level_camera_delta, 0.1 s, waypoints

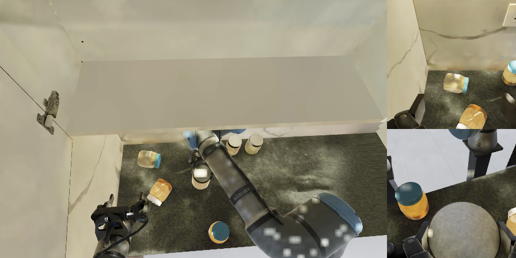R 63 855 287, -23 65 -72, -95 0 30, 77. L -188 690 164, -7 55 83, 100 0 8, 87. Camera 1109, 3 86 51, 100 -3 0

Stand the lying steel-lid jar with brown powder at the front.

R495521463502491499480
